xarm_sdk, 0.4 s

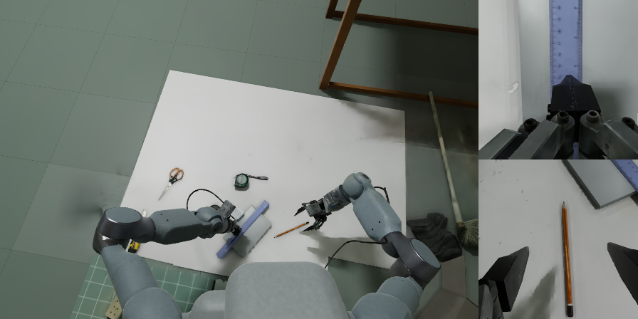R 386 -194 99, -25 59 -77, 92 40 0, 70. L 375 46 36, 11 -40 -91, -65 -72 24, 0. Camera 47 59 1489, 41 0 -91, 0 -100 0
right.set_servo_cartesian([386.2, -194.1, 99.0, 179.9, -39.6, 113.4])
right.set_gripper_position(586)
left.set_servo_cartesian([374.8, 45.9, 35.6, 165.2, -19.6, -36.8])
left.set_gripper_position(0)

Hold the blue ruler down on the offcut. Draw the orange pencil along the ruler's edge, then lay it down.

right.set_gripper_position(585)
left.set_servo_cartesian([369.9, 48.3, 27.3, 165.3, -19.5, -36.8])
